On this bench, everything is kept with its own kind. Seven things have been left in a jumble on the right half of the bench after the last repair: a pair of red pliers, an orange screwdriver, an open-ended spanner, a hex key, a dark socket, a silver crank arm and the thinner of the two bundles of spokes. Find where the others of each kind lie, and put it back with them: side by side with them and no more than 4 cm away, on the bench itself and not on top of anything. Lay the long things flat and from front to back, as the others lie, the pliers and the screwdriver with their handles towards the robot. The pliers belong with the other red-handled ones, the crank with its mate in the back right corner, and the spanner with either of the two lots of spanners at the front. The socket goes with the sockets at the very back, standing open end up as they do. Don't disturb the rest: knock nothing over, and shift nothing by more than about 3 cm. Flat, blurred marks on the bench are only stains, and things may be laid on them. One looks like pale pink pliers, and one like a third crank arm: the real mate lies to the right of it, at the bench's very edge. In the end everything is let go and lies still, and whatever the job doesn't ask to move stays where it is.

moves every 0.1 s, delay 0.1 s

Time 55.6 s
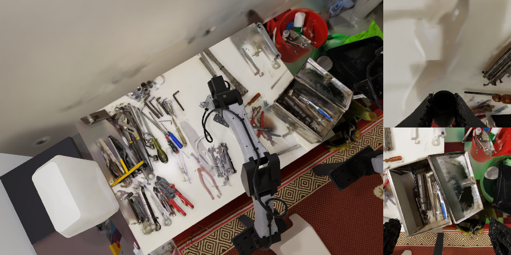C579 R635684327477591535585501552094 L537748313522597510548480586023

L424417559545519537490
L407424559548517544490
L400423556550513552490
L402419556551511558490
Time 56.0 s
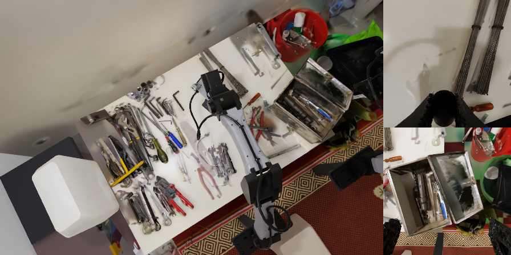C579 R635684327477591535585501552094 L517735329500589547569466564023

L411423547547508559490
L418422539545506558490
L420448529535502550490
L419469524528498544490
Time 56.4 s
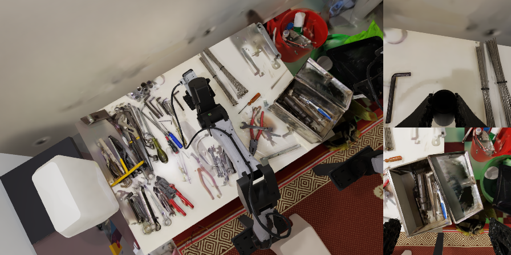C579 R635684327477591535585501552094 L497733339475563573586480546023

L418476526524495537490
L423493524519493530490
L435494521515493523490
L443478520516494520490
